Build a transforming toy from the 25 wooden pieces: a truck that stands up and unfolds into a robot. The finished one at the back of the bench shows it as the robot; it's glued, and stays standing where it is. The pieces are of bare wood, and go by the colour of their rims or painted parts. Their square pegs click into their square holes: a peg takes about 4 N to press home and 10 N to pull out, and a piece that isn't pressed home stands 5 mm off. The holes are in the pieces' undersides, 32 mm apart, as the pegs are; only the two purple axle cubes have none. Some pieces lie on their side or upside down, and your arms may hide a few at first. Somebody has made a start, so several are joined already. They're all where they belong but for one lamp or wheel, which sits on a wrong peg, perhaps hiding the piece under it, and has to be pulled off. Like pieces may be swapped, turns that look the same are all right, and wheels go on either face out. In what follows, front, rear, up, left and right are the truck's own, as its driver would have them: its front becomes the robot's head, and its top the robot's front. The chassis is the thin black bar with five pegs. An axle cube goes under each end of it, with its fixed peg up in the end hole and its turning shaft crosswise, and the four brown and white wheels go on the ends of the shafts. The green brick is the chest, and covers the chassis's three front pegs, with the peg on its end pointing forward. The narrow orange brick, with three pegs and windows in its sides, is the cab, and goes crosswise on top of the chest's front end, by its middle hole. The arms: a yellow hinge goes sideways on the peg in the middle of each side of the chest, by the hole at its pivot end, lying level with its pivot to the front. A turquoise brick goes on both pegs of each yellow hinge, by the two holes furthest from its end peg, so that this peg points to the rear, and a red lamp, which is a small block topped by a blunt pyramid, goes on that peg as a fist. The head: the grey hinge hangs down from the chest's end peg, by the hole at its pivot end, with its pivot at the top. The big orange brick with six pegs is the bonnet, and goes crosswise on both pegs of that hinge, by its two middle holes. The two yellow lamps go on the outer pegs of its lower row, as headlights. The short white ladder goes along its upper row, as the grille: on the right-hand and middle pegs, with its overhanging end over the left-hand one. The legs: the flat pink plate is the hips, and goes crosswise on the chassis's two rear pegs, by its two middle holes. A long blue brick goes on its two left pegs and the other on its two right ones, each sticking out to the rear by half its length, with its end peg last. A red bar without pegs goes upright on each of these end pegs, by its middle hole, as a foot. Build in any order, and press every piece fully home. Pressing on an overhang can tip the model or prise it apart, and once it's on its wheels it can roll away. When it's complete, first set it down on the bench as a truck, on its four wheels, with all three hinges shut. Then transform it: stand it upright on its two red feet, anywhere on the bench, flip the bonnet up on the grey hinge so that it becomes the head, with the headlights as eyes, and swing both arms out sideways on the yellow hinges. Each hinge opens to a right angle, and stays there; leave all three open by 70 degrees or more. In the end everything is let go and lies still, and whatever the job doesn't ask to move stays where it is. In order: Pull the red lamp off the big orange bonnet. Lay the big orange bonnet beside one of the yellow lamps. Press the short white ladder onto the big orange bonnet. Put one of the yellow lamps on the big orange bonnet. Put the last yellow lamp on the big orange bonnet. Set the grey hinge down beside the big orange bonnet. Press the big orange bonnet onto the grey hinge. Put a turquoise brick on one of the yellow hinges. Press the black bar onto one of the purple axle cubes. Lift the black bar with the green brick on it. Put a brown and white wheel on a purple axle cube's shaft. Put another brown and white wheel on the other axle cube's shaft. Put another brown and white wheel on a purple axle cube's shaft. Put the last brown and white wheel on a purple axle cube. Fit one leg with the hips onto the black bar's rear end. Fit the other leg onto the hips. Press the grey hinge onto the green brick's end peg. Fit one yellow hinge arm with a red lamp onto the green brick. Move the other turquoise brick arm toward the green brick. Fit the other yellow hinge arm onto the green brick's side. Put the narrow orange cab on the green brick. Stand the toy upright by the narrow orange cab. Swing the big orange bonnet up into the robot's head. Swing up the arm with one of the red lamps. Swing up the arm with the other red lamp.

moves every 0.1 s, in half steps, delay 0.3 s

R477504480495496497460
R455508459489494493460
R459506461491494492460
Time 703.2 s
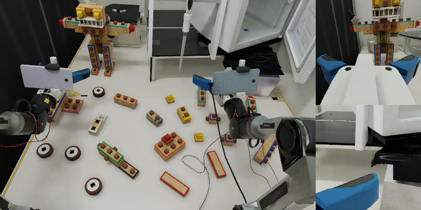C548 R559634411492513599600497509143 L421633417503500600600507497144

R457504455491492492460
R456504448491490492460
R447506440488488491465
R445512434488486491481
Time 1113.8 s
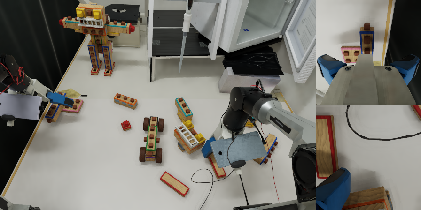C548 R558671345500600499403499475055 L407663390505595531401501512053

R496520501 L503526495
R497518500 L503526495
R497514500 L503520495
R497510500 L502514493
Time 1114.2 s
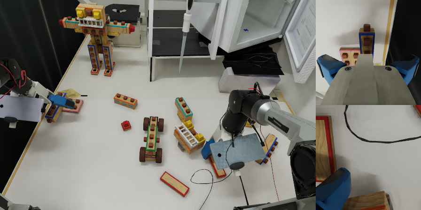C548 R558673345500600499403499475055 L407666391505595531401501512053

R497508500 L501510492
R496506498 L503508490
R496506498 L503510490
R497506500 L503508490
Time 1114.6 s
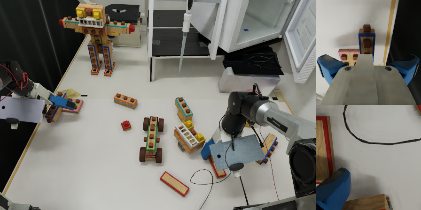C548 R558674345500600499403499475055 L407668391505595531401501512053

L502506493
L502504496
hold
hold
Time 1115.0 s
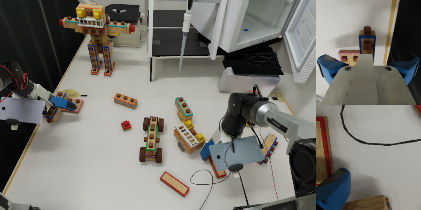C548 R557675345499600499403499475055 L407669390505595530401501512053

hold
hold
R500500500500500500460 L500498500500500500460
R500500500500500500460 L500498500500500500460
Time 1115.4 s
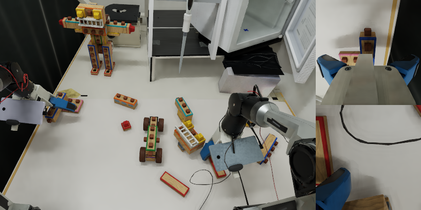C548 R557675345498600499403498476055 L407669390505595529401501512053

R500500500500500500461 L500498500500500500462
R500500500500500500472 L500498500500500500471
R500500500500500500472 L500500500500500500471
R500500500500500500472 L500498500500500500471
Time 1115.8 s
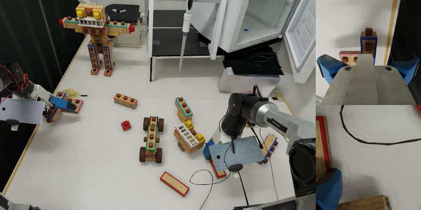C548 R557675345498600499403498476029 L407669390505595529401501512029

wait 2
R500476500
R501452502
R512426519511492494490 L503476500
R524408534519486488490 L503452500
R528418539524480481490 L529442508503496490490
R527430537524478479490 L555440515508490484490
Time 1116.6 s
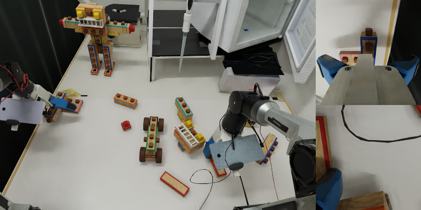C548 R557672346498600500403498475029 L407669390505596529401501512029

R522444531521478481490 L568446518508486481490
R515448529519480482490 L578454518507484477490
R508450527519478482490 L582456517506482475490
R504448528521478481490 L588456518506482475490
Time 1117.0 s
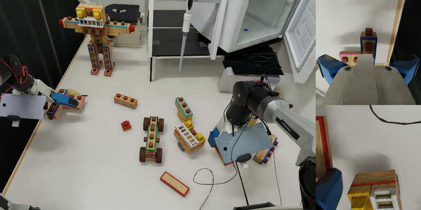C548 R560662352505599511406509467029 L412663390509595529401506510029

R505458519517484486490 L562464515506488482490
R496458518517484489490 L563464512505488481490
R488456520519482488490 L569462510505486478490
R482454519519478485490 L584460510505482473490
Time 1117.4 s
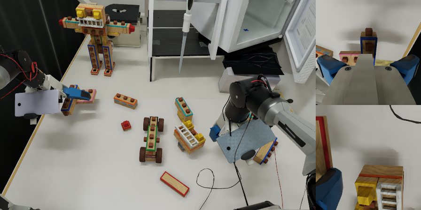C548 R560656355511597520412519457029 L425660392517594531402518501029

R490462516516486488490 L563464509505486481490
R486462514517486489490 L563464509504486479490
R477458513518482491490 L570462508503486478490
R470454513520478490490 L585460507502484473490
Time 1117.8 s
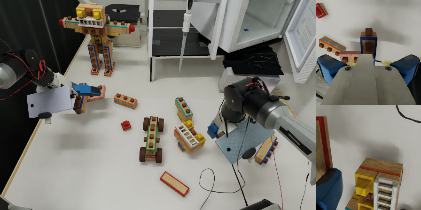C548 R558653357514595528419528449029 L436657392525592531404529494029

R482464509517486492490 L561462510504488479490
R479464509517486492490 L562460507504488479490
R473462508518484494490 L568456505503486478490
R465460507521478491490 L582452501502484473490
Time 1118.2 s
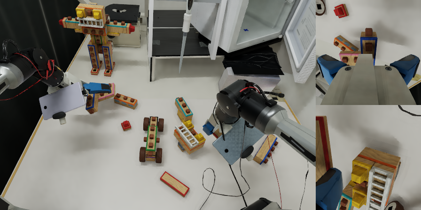C548 R553648358515592537426535442029 L447655391533589530409539486029

R459456507522478493490 L589452496499482470490
R457454506523478494490 L589452494497482470490
R455454505525478496490 L588454489495484471490
R453452501524478499490 L587456485494484469490
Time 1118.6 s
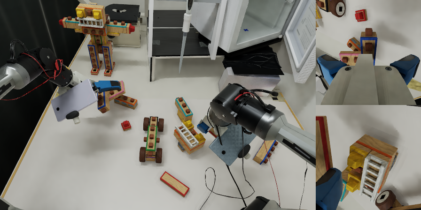C548 R547644359514588545435543437029 L458652389541586530415548478029

R452450500526476500490 L586452483494484469490
R450448501524478501490 L583452483492484471490
R448448498525478503490 L581456477491486472490
R443446496528478506490 L580456473488486471490
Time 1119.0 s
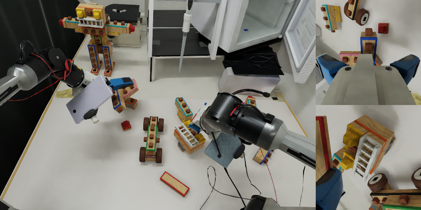C548 R538639359508582556445551434029 L473648386550581529425558468029

R445444495527480509490 L577456472488488471490
R442442495528480513490 L576456468486488473490
R438438493528480516490 L577454465486488473490
R439440490526482517490 L572456466485488474490
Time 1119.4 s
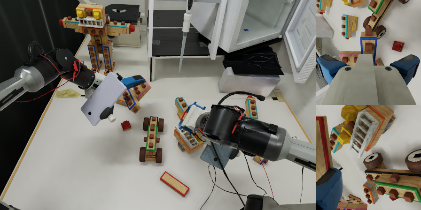C548 R528634357499576565454558432029 L486643381559576526437564457029

R442440487525482519490 L565458469487488477490
R449444487523484520490 L551464475490490480490
R455448487520486520490 L541466481492492483490
R463454491518490519490 L532470485494494487490
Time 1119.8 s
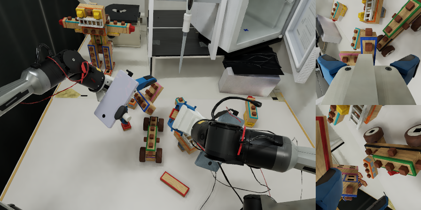C548 R519628354487567573458563435029 L497639374567571522448566446029

R471460495512492516490 L525472490497496490490
R476468501511494514490 L516476498501496492490
R477472506510494513490 L510476503503498495490
R478476507509494511490 L507478505505498496490
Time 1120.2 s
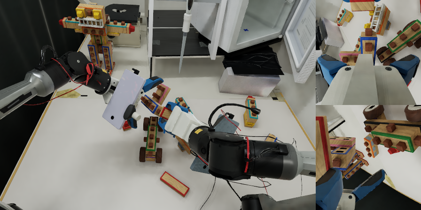C548 R511623352477560577459566437029 L503637370571568519454565440029

R477476510509494511490 L507478505505498496490
R479478509509496511490 L505478506506498495490
R481480512507496509490 L503478508506498495490
R486480511508498507490 L503482508505498496490
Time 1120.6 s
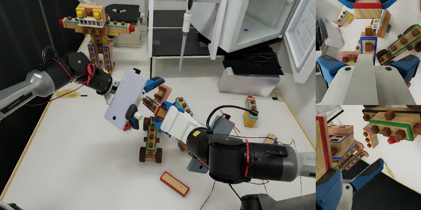C548 R508622352471557577458565437029 L505637369572567519455565438029

R489482509507498505490 L502490503
R493486508505500503490 L501494502
R495486507505500503490 L501494502
R498488507 L501496502
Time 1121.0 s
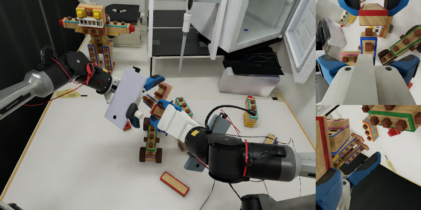C548 R505621352468554578457565437029 L505635370572566520457566439029

R498486507
R498486507
R498488504
R500492503
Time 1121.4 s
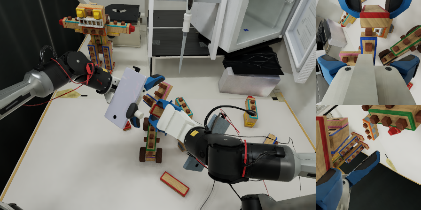C548 R505621352467554578457565437029 L505635370572566521457567439029

R498494501
hold
hold
hold
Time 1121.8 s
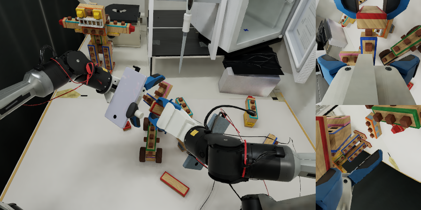C548 R505620353467552579457566439029 L505634370573565521457567439029

R498502504
R499504508503500500490
R500508513
R501514514
R501514512
R501512507
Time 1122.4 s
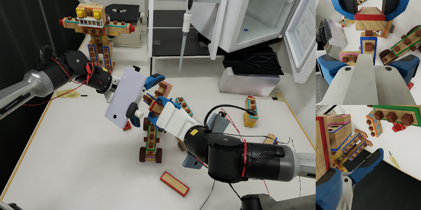C548 R504619354466551579456566439029 L505634370573565521457567439029

R500508503
R501508502
R503508500
R503506500
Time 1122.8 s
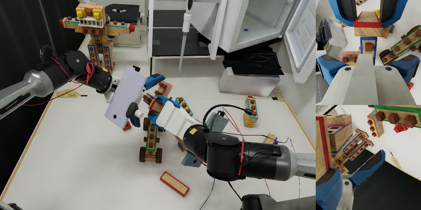C548 R504620356466550580456566440029 L505634370573565521457567439029

R503506500
R501504502
R501504502
hold
hold
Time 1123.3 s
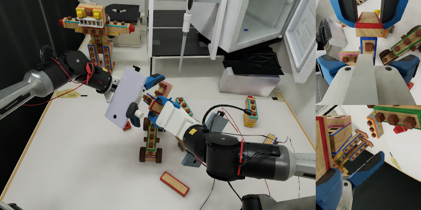C548 R504621356467551580456566439029 L505634370573565521457567439029

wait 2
R498502504
R497506510
R494508512502500499490
R494508512
R495504507
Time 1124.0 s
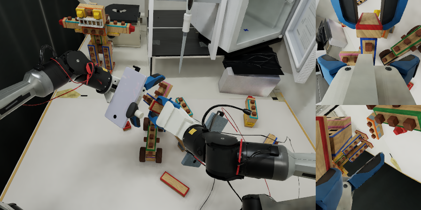C548 R504621356467551580456566439029 L505634370573565521457567439029

hold
hold
hold
R498504504 L512496483498504497490
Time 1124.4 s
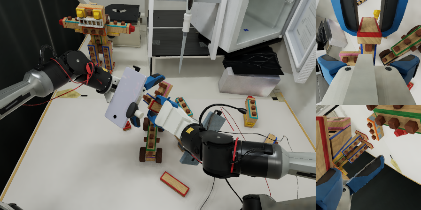C548 R504622358467550580457567440029 L505634370573565521457567439029

R497510510500500497490 L521490466493508495490
R497512510 L528486455492510493490
R498514507 L534484443489514493490
R498512504 L534482443489514493490
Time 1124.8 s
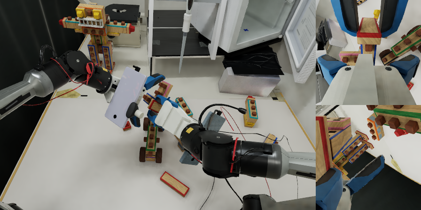C548 R504622358467550580456567440029 L505634370573565521458567439029

R498512501 L535482442489514493490
R498510501 L534482443489512493490
R498510501 L533484441488512491490
R500508500 L525488455491508495490
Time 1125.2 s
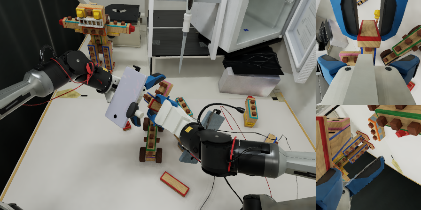C548 R504623359468550580457568441029 L506634370573565521457568440029

R499506498 L518492465492506496490
R499502498 L515496470492504496490
R500500497 L511496479493502498490
L510498480493502498490
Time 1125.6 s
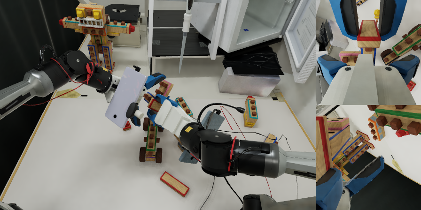C548 R503623359467550580456568441029 L506634370573565521457568441029

R501500494 L508500481493502498490
R499498493500500500490 L506502485494502499490
R501498492 L503502490494500499490
R504498492 L498504494496498501490
R504496492 L498504497
R502496493 L499504498
R503496495
R503496495
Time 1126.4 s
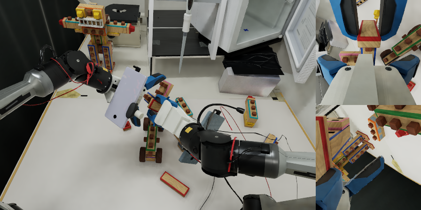C548 R504623359468550580457568441029 L506634370573565521457568441029

R503496495
R503496495
R502496496
R500496497
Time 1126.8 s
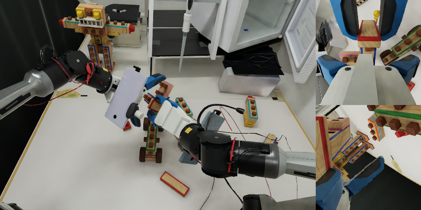C548 R504623359468550580457568441029 L506634370573565521457568440029

R500496497 L498500504
R499496498 L498500504
R499496498 L498500504
R499496498 L498500504
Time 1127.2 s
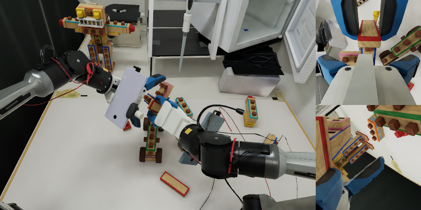C548 R504623358468550580457568441029 L506634369573565520456567440029

R499496498 L498500504
hold
hold
hold
R498500504500498500520
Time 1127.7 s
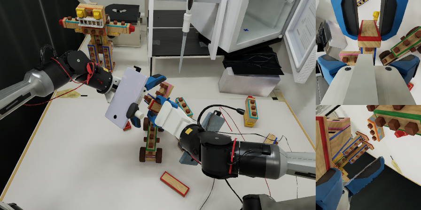C548 R504623358468550580457568441029 L506634369573566520456567440029

R496502508500500500520
R498502507500500500515
R499502506
R501502507 L502500493504504502490
R501502507 L502502493
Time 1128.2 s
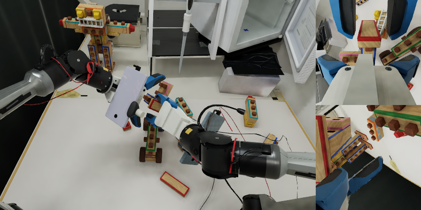C548 R503623358467550580459569440047 L505634370573565521458566438029

R501502507 L484492505510502503490
R501502507 L464482516515500503490
R501502507 L440472527519496505490
R501502504 L426464535522494505490
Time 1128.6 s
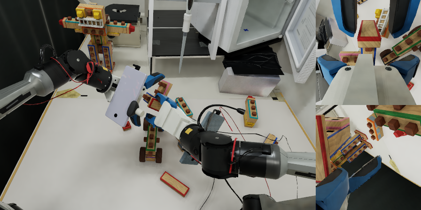C548 R503623358467550580459569440047 L505634371573565522458567438029

L426464532523494507490
L427466527522494508490
L425468524523494510490
L419468523523494510490
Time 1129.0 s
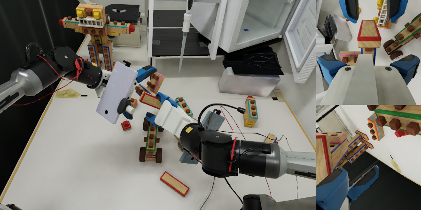C548 R503623359467550580457568440047 L497629376571564530458572445029

L443478515516496508490
L440478511517496509490
L433474509520496512490
L420468512522496515490
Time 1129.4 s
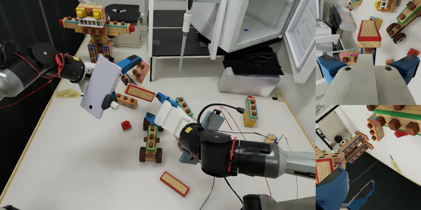C548 R503623359468550580457568440047 L485623381567562540457577453029

L441476509517498512490
L440480501520500515490
L434476494524502521490
L440480491522502521490
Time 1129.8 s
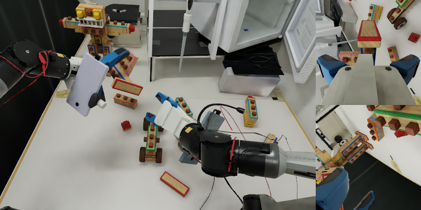C548 R503623359468550580457568440047 L476619384563561548455579459029

L440482489524506527490
L441484483525508531490
L447490475527514537490
L455494472527516537490
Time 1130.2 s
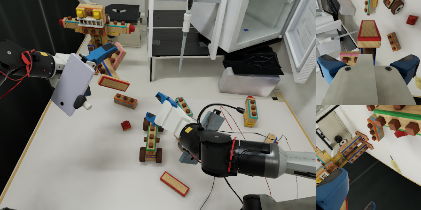C548 R503623359468550580457568440047 L465614385557560556447579470029

R508480491 L465500469525520539490
R516462482500502500500 L471504469524520540490
R542456498498510501500 L478504472521520537490
R569458517497520500500 L479504473518518532490
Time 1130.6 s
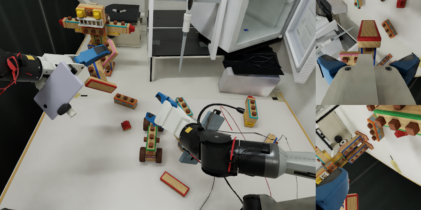C548 R503623359468550580457568440047 L457612382550561562431571486029

R578466528496522498500 L486504476515516529490
R586472532494524499500 L486506476514514527490
R587476533494524499500 L485506478513514526490
R589476532496524501500 L487506477513514526490
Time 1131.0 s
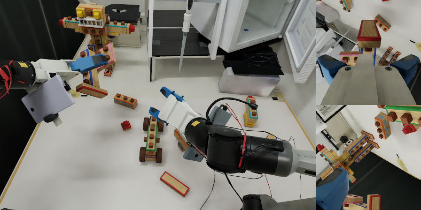C548 R508616359471550581454567442047 L454611378546562564418558503029

R564482521497516500500 L491504482509512518490
R567486514493516498500 L491506482509512521490
R575486515489516496500 L490506480511512524490
R582484514488516494500 L485506478513512526490
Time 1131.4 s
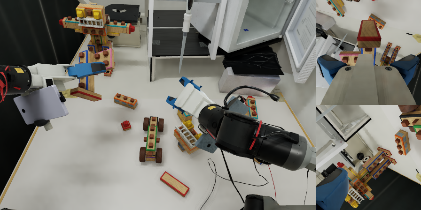C548 R521612366482552583446566447047 L452612375542563565412546513029

R566490506483506491500 L485506474515516532490
R548498496477496487500 L483506472517520535490
R512502486474482487500 L482508471518522539490
R482508481473470485500 L484512470518524539490
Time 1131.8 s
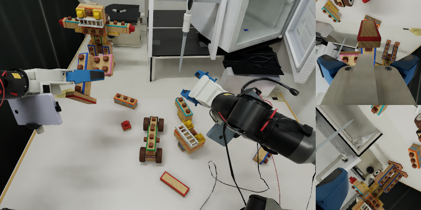C548 R532610370491556582443564449047 L450612372539564566408533522029

R454510477474460487500 L491516469517526540490
R439508477477454490500 L498520468515526539490
R425506475481452495500 L505524468512528539490
R417504472485450497500 L512526467511530537490
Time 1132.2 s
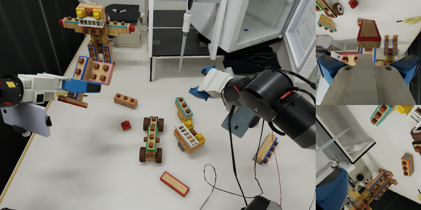C548 R535608369488566574452561437047 L448613368535564568408511537029

R410506466486450498500 L521530468510532535490
R408508463489450499500 L525532467508532532490
R434508471492464499500 L520526477505522522490
R434510465493466501500 L523526477503522520490
